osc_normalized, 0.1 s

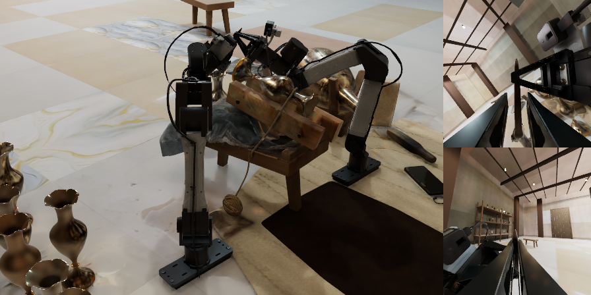R 358 -113 459, 66 50 56, 59 -81 3, 9. L 375 -92 434, 18 -92 34, -73 -36 -58, 32. Camera -745 899 851, 67 -57 -47, -65 -76 0

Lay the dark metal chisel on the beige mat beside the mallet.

[0.000, 0.000, 0.000, 0.000, 0.000, 0.000, 1.00, -0.015, 0.057, -0.008, -0.005, -0.005, -0.002, 0.34]
